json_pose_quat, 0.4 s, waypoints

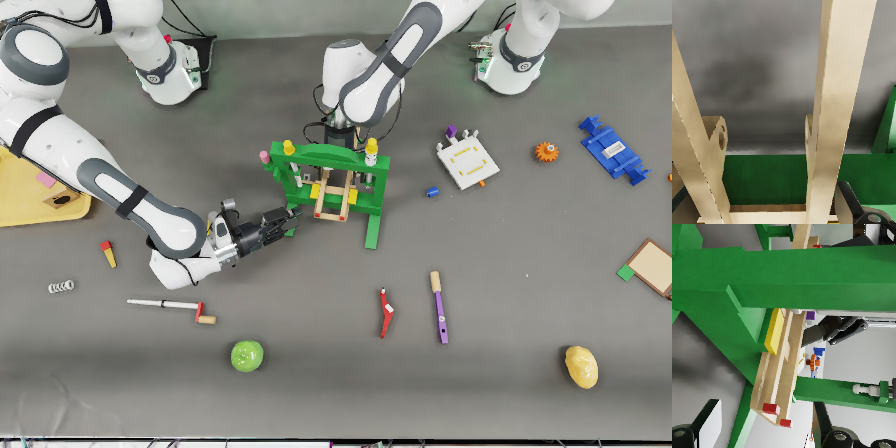R 484 -96 106, -48 84 -26, -13 23 96, 60. L 376 4 81, 50 -8 -86, 15 99 -1, 85. Camera 827 39 1061, -32 -4 -95, 0 100 -4
{"right": {"position": [0.484, -0.096, 0.106], "rotation": [0.156, 0.204, -0.768, -0.587], "gripper": 0.060}, "left": {"position": [0.376, 0.004, 0.081], "rotation": [0.262, 0.070, 0.962, -0.022], "gripper": 0.085}}

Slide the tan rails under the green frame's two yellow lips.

{"right": {"position": [0.484, -0.096, 0.107], "rotation": [0.162, 0.204, -0.767, -0.587]}, "left": {"position": [0.385, 0.003, 0.077], "rotation": [0.255, 0.080, 0.963, -0.022]}}
